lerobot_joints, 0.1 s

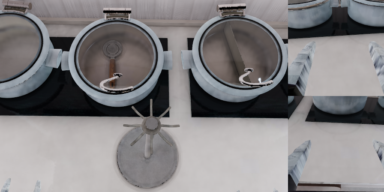R joints 0 0 -1 2 1 -2, 128 -329 142, 99 1 -15, 1 -100 3, 101. L joints 1 7 -2 -7 -2 2, 141 326 174, 100 -2 -9, -2 -100 -5, 76. Camera 109 -8 945, 37 1 -93, 3 -100 0
{"right_j1.pos": -0.5, "right_j2.pos": -0.2, "right_j3.pos": -1.0, "right_j4.pos": 2.0, "right_j5.pos": 0.6, "right_j6.pos": -1.7, "right_grip.pos": 100, "left_j1.pos": 1.0, "left_j2.pos": 6.6, "left_j3.pos": -1.6, "left_j4.pos": -6.6, "left_j5.pos": -2.3, "left_j6.pos": 2.0, "left_grip.pos": 75}

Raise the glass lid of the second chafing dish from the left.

{"right_j1.pos": -0.5, "right_j2.pos": -0.2, "right_j3.pos": -1.0, "right_j4.pos": 2.0, "right_j5.pos": 0.6, "right_j6.pos": -1.7, "right_grip.pos": 100, "left_j1.pos": -1.9, "left_j2.pos": 19.9, "left_j3.pos": -5.1, "left_j4.pos": -14.7, "left_j5.pos": -2.6, "left_j6.pos": 1.8, "left_grip.pos": 74}
